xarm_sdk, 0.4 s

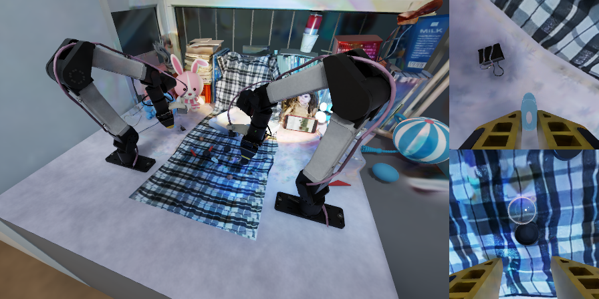R 142 -111 56, 0 18 -98, 100 -8 -2, 43. L 209 269 58, 12 -17 -98, -80 -59 0, 12. Camera -417 -215 532, 73 26 -63, 33 -94 -1
right.set_servo_cartesian([142.1, -110.9, 56.0, -179.0, -10.5, 85.4])
right.set_gripper_position(390)
left.set_servo_cartesian([209.1, 269.4, 58.3, -180.0, -12.0, -53.5])
left.set_gripper_position(108)

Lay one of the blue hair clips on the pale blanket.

right.set_servo_cartesian([145.3, -98.4, 25.7, -179.5, -11.3, 94.3])
right.set_gripper_position(392)
left.set_servo_cartesian([209.9, 269.1, 23.3, -179.9, -11.8, -53.5])
left.set_gripper_position(0)
